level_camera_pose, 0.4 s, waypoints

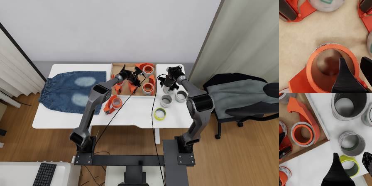R 191 865 516, -4 99 14, 87 11 -48, 46. L -10 1004 644, 32 91 27, 65 0 -76, 29. Camera 1061, 1 88 48, 100 -1 0
R548716379496599514587511452046 L497751411532591527565500424029

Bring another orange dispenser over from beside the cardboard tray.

L497751411532591528566500425000
